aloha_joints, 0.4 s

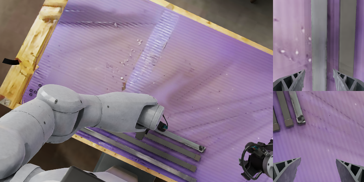R joints -97 -35 65 -84 -9 16 51, 274 -322 188, 8 25 -97, 95 -31 0, 41. L joints 64 -85 -2 -43 -1 35 -26, 240 10 34, 0 -6 -100, -100 -2 1, 33. Camera 130 -3 1247, 17 8 -98, 43 -90 0
[1.110, -1.489, -0.030, -0.756, -0.015, 0.617, -0.461, 0.40, -1.693, -0.615, 1.131, -1.471, -0.149, 0.274, 0.891, 0.50]

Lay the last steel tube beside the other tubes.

[1.092, -1.436, -0.032, -0.873, -0.015, 0.680, -0.479, 0.51, -1.693, -0.615, 1.131, -1.471, -0.149, 0.274, 0.891, 0.50]
